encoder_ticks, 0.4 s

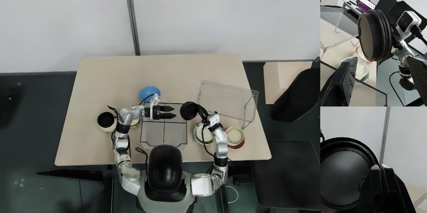R joints -26 -33 -19 -22 40 25 30, 351 -141 275, 76 59 28, 58 -81 12, 1. L joints -74 39 -12 16 -80 69 -34, 316 -23 276, 9 -99 -6, -84 -11 53, 59. Camera -122 11 1078, 50 3 -86, 5 -100 -1
1757,1673,1835,1792,2500,2337,2389,1,1209,2486,1915,2231,1142,2832,1665,59

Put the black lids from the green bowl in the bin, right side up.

1758,1674,1840,1788,2500,2335,2387,0,1202,2485,1912,2234,1145,2830,1661,59
